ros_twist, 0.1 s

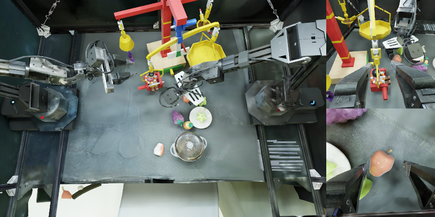R 45 -112 24, 0 3 -100, 86 50 2, 63. L 82 101 219, 24 -94 -25, -97 -25 0, 32. Camera -257 -3 828, 29 0 -96, -2 -100 0

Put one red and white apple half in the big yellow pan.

right_twist: {linear: {x: 0.002, y: 0.002, z: 0.006}, angular: {x: 0.01, y: -0.01, z: -0.03}}
right_gripper: {position: 0.063}
left_twist: {linear: {x: 0.000, y: 0.000, z: 0.000}, angular: {x: 0.00, y: 0.00, z: 0.00}}
left_gripper: {position: 0.032}
